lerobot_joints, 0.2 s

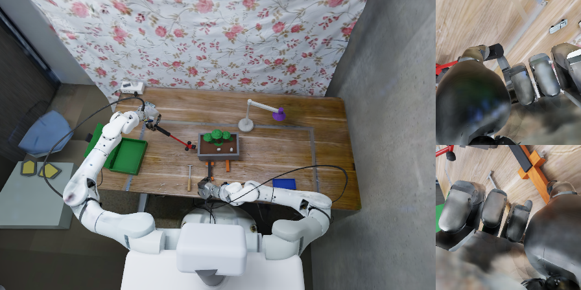R joints -14 -51 -81 -134 -88 25 33, 343 50 51, 38 -6 -92, -5 -100 4, 32, tips 30 -138 245, 30 -181 245, 29 -143 144, 51 -139 138, 63 -148 117. L joints -1 74 59 -93 21 -10 -40, 621 342 209, -6 10 -99, 99 -11 -7, 17, tips -41 155 227, -40 183 227, -14 157 133, 6 159 130, 24 168 117. Camera -83 -30 1392, 45 3 -89, 4 -100 -1
{"right_j1.pos": -13.7, "right_j2.pos": -51.4, "right_j3.pos": -81.1, "right_j4.pos": -133.8, "right_j5.pos": -87.6, "right_j6.pos": 25.2, "right_j7.pos": 33.0, "right_grip.pos": 33, "right_thumb_x.pos": 30.2, "right_thumb_y.pos": -138.1, "right_thumb_z.pos": 245.4, "right_index_x.pos": 29.5, "right_index_y.pos": -180.6, "right_index_z.pos": 245.2, "right_middle_x.pos": 28.7, "right_middle_y.pos": -142.7, "right_middle_z.pos": 144.4, "right_ring_x.pos": 50.8, "right_ring_y.pos": -139.0, "right_ring_z.pos": 138.1, "right_little_x.pos": 63.1, "right_little_y.pos": -148.5, "right_little_z.pos": 117.5, "left_j1.pos": -1.0, "left_j2.pos": 74.0, "left_j3.pos": 58.8, "left_j4.pos": -93.1, "left_j5.pos": 20.9, "left_j6.pos": -10.0, "left_j7.pos": -40.1, "left_grip.pos": 18, "left_thumb_x.pos": -41.0, "left_thumb_y.pos": 155.0, "left_thumb_z.pos": 226.9, "left_index_x.pos": -39.9, "left_index_y.pos": 182.6, "left_index_z.pos": 226.9, "left_middle_x.pos": -14.0, "left_middle_y.pos": 157.1, "left_middle_z.pos": 132.9, "left_ring_x.pos": 5.7, "left_ring_y.pos": 159.3, "left_ring_z.pos": 130.0, "left_little_x.pos": 23.5, "left_little_y.pos": 167.9, "left_little_z.pos": 116.6}

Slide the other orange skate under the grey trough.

{"right_j1.pos": -13.9, "right_j2.pos": -51.6, "right_j3.pos": -81.1, "right_j4.pos": -134.0, "right_j5.pos": -87.8, "right_j6.pos": 25.0, "right_j7.pos": 32.8, "right_grip.pos": 32, "right_thumb_x.pos": 30.1, "right_thumb_y.pos": -138.1, "right_thumb_z.pos": 245.4, "right_index_x.pos": 29.5, "right_index_y.pos": -180.6, "right_index_z.pos": 245.2, "right_middle_x.pos": 28.7, "right_middle_y.pos": -142.7, "right_middle_z.pos": 144.4, "right_ring_x.pos": 50.8, "right_ring_y.pos": -139.0, "right_ring_z.pos": 138.1, "right_little_x.pos": 63.1, "right_little_y.pos": -148.6, "right_little_z.pos": 117.4, "left_j1.pos": 3.7, "left_j2.pos": 77.8, "left_j3.pos": 59.1, "left_j4.pos": -98.7, "left_j5.pos": 22.0, "left_j6.pos": -1.5, "left_j7.pos": -36.1, "left_grip.pos": 0, "left_thumb_x.pos": -41.0, "left_thumb_y.pos": 155.0, "left_thumb_z.pos": 226.9, "left_index_x.pos": -39.9, "left_index_y.pos": 182.7, "left_index_z.pos": 226.9, "left_middle_x.pos": -14.0, "left_middle_y.pos": 157.1, "left_middle_z.pos": 132.9, "left_ring_x.pos": 5.7, "left_ring_y.pos": 159.3, "left_ring_z.pos": 130.0, "left_little_x.pos": 23.5, "left_little_y.pos": 167.9, "left_little_z.pos": 116.6}
